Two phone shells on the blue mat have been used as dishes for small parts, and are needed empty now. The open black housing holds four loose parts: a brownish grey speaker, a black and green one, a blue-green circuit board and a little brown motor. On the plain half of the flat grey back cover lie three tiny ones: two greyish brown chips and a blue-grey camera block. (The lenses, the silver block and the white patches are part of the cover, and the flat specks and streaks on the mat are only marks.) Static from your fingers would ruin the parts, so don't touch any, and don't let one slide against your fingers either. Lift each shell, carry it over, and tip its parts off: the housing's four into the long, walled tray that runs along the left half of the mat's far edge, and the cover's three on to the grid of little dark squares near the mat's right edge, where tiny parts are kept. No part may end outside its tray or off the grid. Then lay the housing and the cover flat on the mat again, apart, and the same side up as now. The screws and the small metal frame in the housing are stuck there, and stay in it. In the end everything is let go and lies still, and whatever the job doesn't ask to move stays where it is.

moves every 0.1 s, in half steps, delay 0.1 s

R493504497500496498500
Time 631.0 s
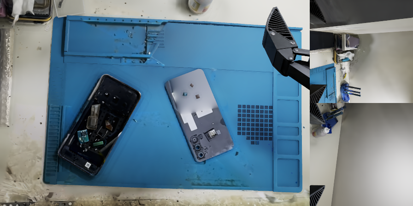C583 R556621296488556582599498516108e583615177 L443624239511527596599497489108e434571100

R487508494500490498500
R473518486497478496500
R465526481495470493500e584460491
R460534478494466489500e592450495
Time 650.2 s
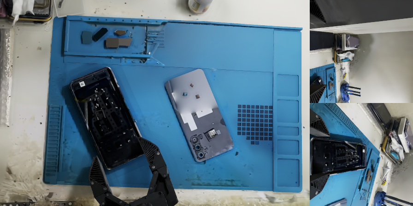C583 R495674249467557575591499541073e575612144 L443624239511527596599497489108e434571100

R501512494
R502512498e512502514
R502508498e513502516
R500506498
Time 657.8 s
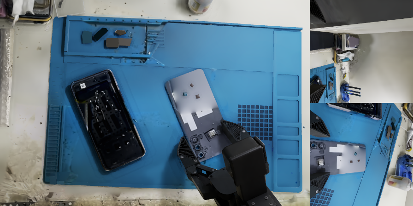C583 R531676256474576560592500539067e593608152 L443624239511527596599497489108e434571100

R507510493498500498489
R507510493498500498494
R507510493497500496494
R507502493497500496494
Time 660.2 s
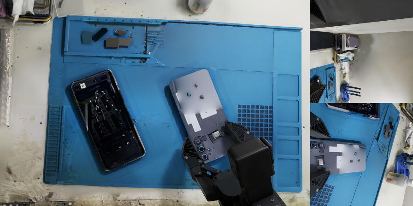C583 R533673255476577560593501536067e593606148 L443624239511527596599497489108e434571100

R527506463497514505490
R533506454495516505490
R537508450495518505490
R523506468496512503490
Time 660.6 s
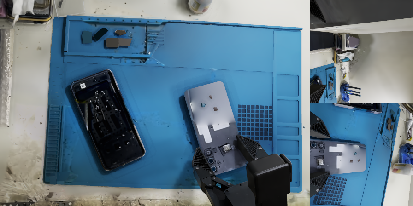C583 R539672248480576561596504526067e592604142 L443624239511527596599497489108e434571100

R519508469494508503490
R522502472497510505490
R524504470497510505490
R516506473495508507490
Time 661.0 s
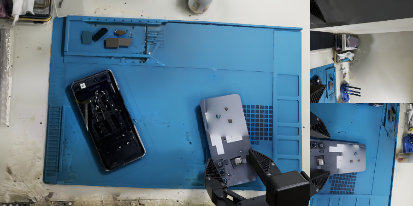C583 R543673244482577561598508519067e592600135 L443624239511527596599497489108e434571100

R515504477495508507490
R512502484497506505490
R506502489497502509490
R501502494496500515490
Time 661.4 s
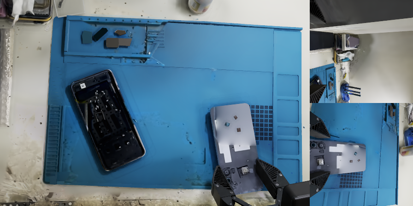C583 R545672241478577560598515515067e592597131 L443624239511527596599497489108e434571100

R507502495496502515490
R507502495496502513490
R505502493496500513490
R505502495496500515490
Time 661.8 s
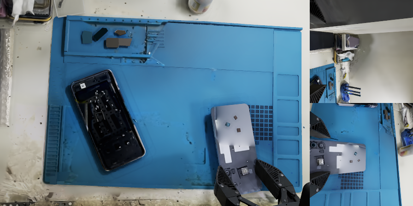C583 R545672241471575559596525515067e592596130 L443624239511527596599497489108e434571100

R507502495496500515490
R510502496496500513490
R510500496496500513490
R507500495496500515490
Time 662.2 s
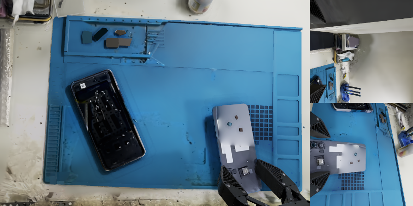C583 R545671241462572557592538514067e594595130 L443624239511527596599497489108e434571100

R507502495496500513490
R507504495496500511490
R505504495497500509490
R505504495
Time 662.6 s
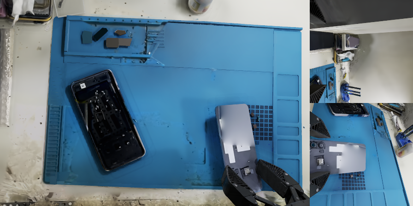C583 R546670241457570557589544513067e594594130 L443624239511527596599497489108e434571100

R503504495
R501504496
R499504494
R499504494
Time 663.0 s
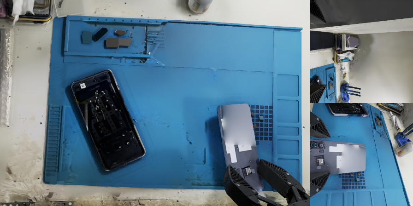C583 R546670241457570557589545513067e594594130 L443624239511527596599497489108e434571100

R499504496
hold
hold
hold
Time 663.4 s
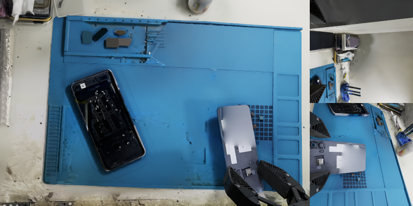C583 R546671241456570556589545513067e594595130 L443624239511527596599497489108e434571100

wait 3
R494500501502500498490
R490502504501500492490
R477504508503500481490
R464506514506500475490
R450506514508498472490
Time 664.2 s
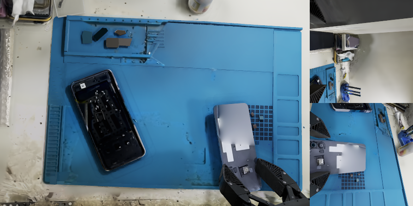C583 R543673243469575559595528514067e591598131 L443624239511527596599497489108e434571100

R448504516508498472490
R459500511503498483490
R466498514504500487490
R476500516505500483490
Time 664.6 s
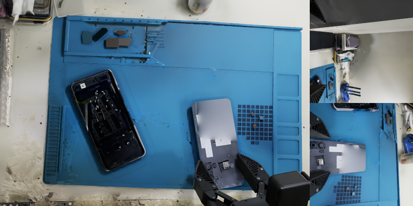C583 R537674244480577561598514515067e587603135 L443624239511527596599497489108e434571100

R471502511504498485490
R479500509504500489490
R483502509505500491490
R487506508503500491490
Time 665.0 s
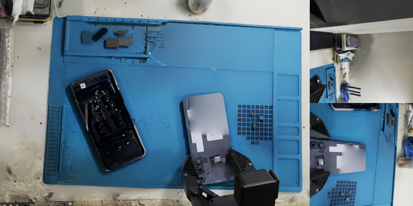C583 R533675246487577563599503516067e583606138 L443624239511527596599497489108e434571100

R487508508503500491490
R491504506
R492504503
R499504504
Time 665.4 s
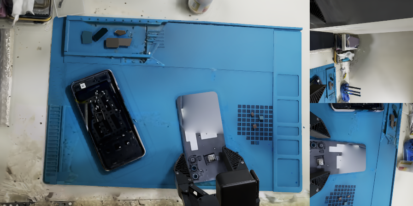C583 R531676247489577563599500516067e582608139 L443624239511527596599497489108e434571100

R500504502e507502509
R502504500e509500509
R502504500
R502504500
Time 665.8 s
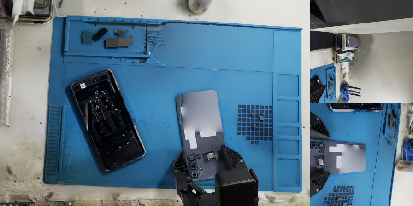C583 R531676247489576564599500516067e583608140 L443624239511527596599497489108e434571100

R502504498
R502504498
R502504498
R502504498
R502504498
R502504498
R502504498
R502504498
R502504498
R502504498500502498517
R502504498500502498517
R500504498498500500514
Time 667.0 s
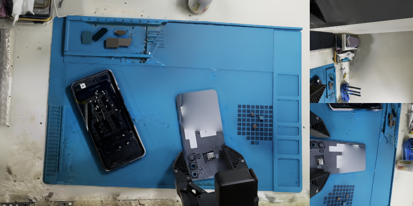C583 R532677247491577563599499515080e583608140 L443624239511527596599497489108e434571100

R498500498498500500506
R500496502
R501496504
R501496504
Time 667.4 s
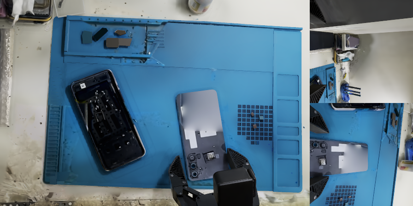C583 R531677246491577563599499515083e582608140 L443624239511527596599497489108e434571100

R500496502
R500486502
R500478502
R500454498502500502507
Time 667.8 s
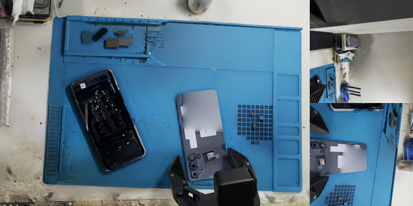C583 R531675247491577563599499515083e582608140 L443624239511527596599497489108e434571100

R501434496502500502507
R503428491500500500516
R503428493500500500512
R501446496500500500512e500500502
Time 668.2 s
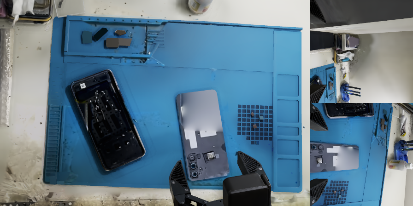C583 R531660245490577563599500516098e582608139 L443624239511527596599497489108e434571100

R504464497502500500507e507500505
R504484501
R502496500
hold
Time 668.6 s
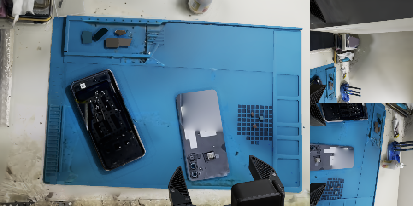C583 R531656245490576564599500516103e582608139 L443624239511527596599497489108e434571100

hold
hold
hold
hold
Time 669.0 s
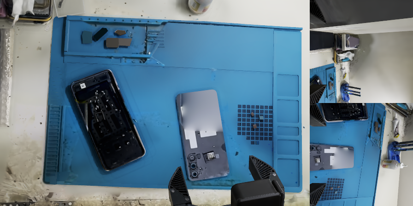C583 R531656245490576564599500516103e582608139 L443624239511527596599497489108e434571100

hold
hold
hold
hold
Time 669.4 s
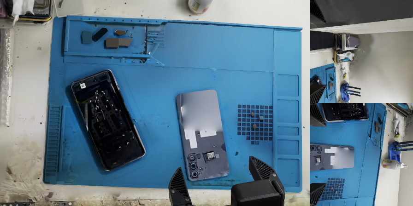C583 R532657245490577564599500516103e582608139 L443624239511527596599497489108e434571100

hold
hold
hold
hold
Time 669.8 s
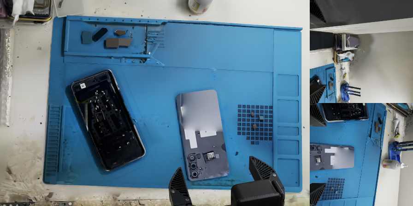C583 R532657245490577564599500516103e582608139 L443624239511527596599497489108e434571100

done
